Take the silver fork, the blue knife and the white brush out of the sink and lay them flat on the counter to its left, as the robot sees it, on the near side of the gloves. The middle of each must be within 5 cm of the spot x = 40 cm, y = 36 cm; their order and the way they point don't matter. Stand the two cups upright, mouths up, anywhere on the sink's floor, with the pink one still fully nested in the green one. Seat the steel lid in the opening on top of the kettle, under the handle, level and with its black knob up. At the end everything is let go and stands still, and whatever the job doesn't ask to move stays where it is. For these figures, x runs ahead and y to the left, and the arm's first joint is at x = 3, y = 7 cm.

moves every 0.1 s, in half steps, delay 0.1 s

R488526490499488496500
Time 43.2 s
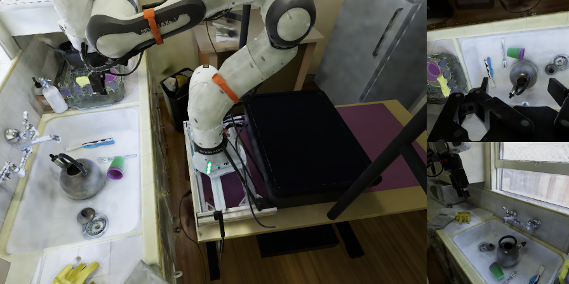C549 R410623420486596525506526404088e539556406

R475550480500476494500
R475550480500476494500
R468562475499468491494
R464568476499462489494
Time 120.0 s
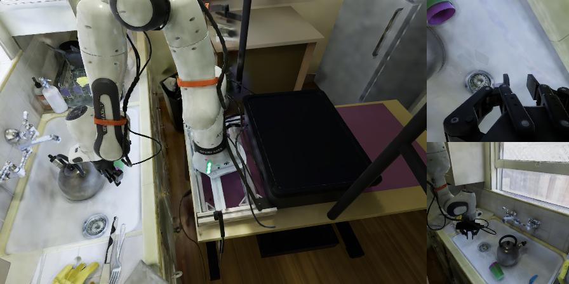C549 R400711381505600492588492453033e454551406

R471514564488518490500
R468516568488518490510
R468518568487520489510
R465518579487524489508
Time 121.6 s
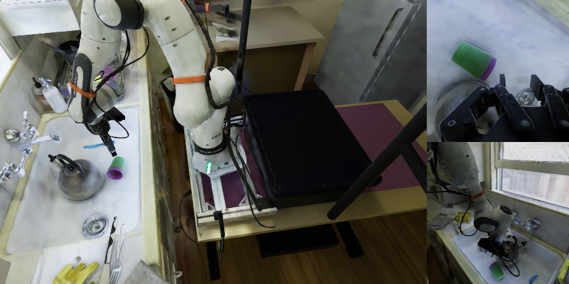C549 R384719424515596476557472423044e443562429

R458528560498518493500
R455532563502518494500
R450536566504518493500
R445540575509518492500
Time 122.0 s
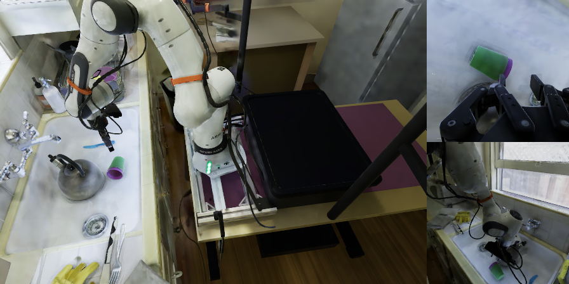C549 R378722433516596475549470418044e439567432

R454536561508512494500
R449540562510512495500
R447544563513512493500
R440546569517512493500
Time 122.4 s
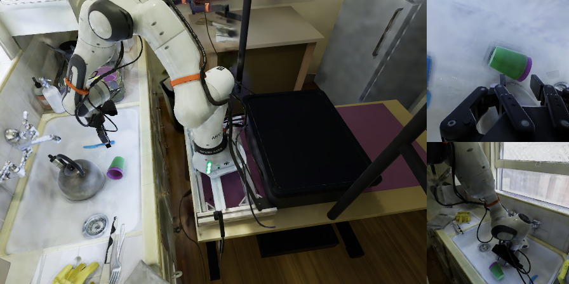C549 R371726442516596478542473413044e434573434

R450540558513510493500
R446544558516508495500
R443548562519508493500
R437552568523510495500
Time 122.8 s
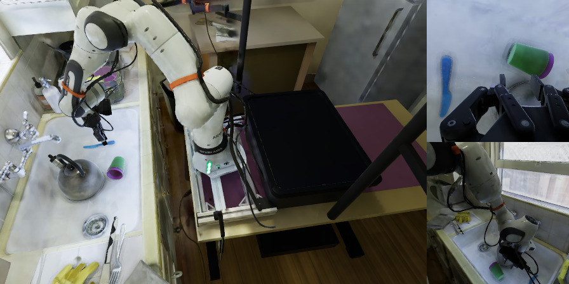C549 R364730450517597485537479409044e429580434

R447546555518508495500
R445548556518508495500
R441550561521508494500
R433554571523508493500
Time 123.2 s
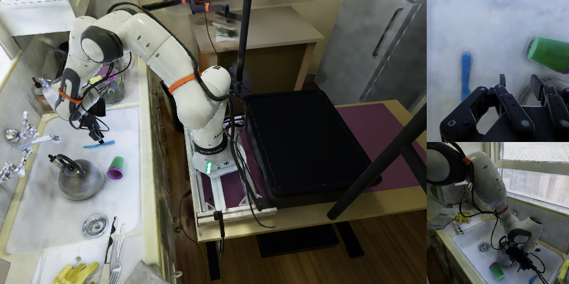C549 R356735457519598493533487406044e424588432

R446548558519506493500
R443552560520506496500
R445554560520506496500
R447552561520508496500
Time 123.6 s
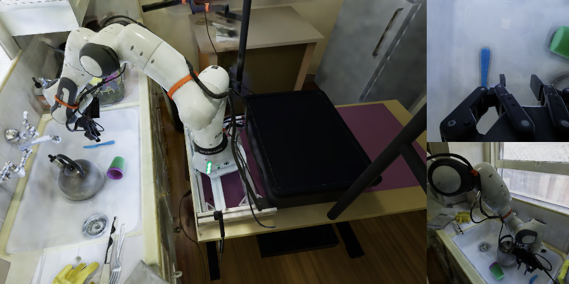C549 R348739464521598502529496404044e419597430

R451550556518506495500
R463542545514504496500
R474544536509504497500
R485546529507502498500
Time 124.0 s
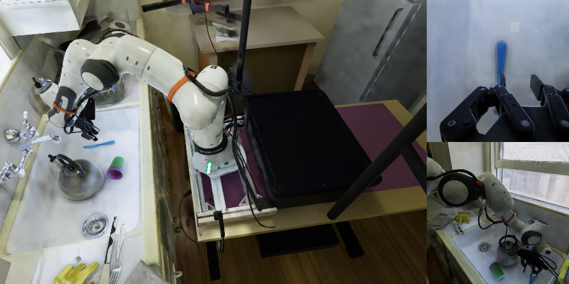C549 R341743470522597510527503404044e416607429

R492546525
R497544522
R500540521503502497500
R500536521
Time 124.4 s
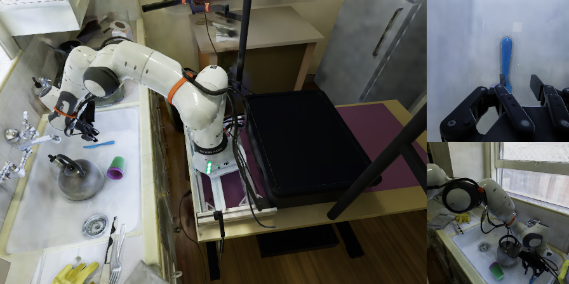C549 R340748472523597511526505404044e415613429

R500534521
R500534519504502499500
R501528517
R503524516
